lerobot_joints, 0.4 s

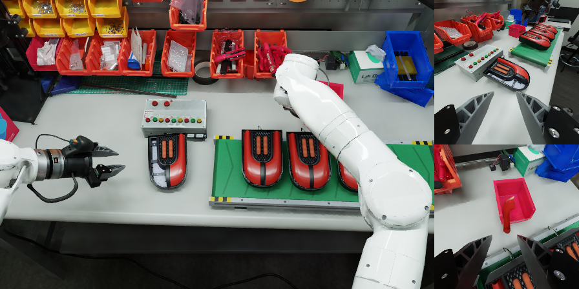R joints 16 -66 -17 -53 161 34 -74, 656 -247 120, 41 -28 -87, -44 -89 8, 45. L joints -23 -16 28 -80 -65 14 -59, 515 273 124, 38 -69 -61, -88 -48 0, 39. Camera -9 -12 965, 56 2 -83, -2 -100 -4
{"right_j1.pos": 16.4, "right_j2.pos": -66.4, "right_j3.pos": -17.0, "right_j4.pos": -53.1, "right_j5.pos": 161.2, "right_j6.pos": 33.6, "right_j7.pos": -73.8, "right_grip.pos": 55, "left_j1.pos": -22.8, "left_j2.pos": -15.5, "left_j3.pos": 27.5, "left_j4.pos": -79.9, "left_j5.pos": -65.0, "left_j6.pos": 14.4, "left_j7.pos": -59.2, "left_grip.pos": 49}

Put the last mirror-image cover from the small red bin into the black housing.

{"right_j1.pos": 15.2, "right_j2.pos": -66.3, "right_j3.pos": -17.5, "right_j4.pos": -51.7, "right_j5.pos": 160.1, "right_j6.pos": 33.9, "right_j7.pos": -72.1, "right_grip.pos": 55, "left_j1.pos": -22.8, "left_j2.pos": -15.5, "left_j3.pos": 27.5, "left_j4.pos": -79.9, "left_j5.pos": -65.0, "left_j6.pos": 14.4, "left_j7.pos": -59.2, "left_grip.pos": 49}
